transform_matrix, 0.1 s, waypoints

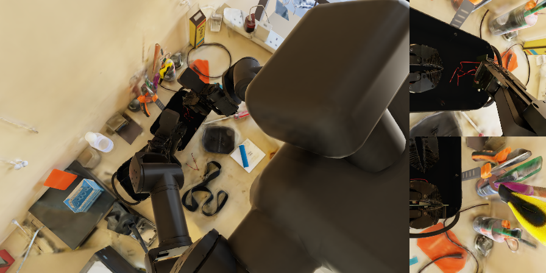R 373 -61 60, 54 6 -84, 11 -99 0, 2. L 340 18 20, 18 -60 -78, -96 -29 0, 0. Camera 104 162 1063, 13 -16 -98, -76 -64 0
right matrix: 0.833 0.114 0.541 0.373 0.095 -0.994 0.062 -0.061 0.545 0.000 -0.839 0.060; gripper: 0.002
left matrix: 0.221 -0.958 0.185 0.340 -0.745 -0.288 -0.602 0.018 0.630 -0.005 -0.777 0.020; gripper: 0.000

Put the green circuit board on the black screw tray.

right matrix: 0.836 0.107 0.538 0.373 0.093 -0.994 0.054 -0.061 0.540 0.005 -0.841 0.090; gripper: 0.000
left matrix: 0.232 -0.956 0.177 0.337 -0.754 -0.292 -0.588 0.020 0.614 0.003 -0.789 0.016
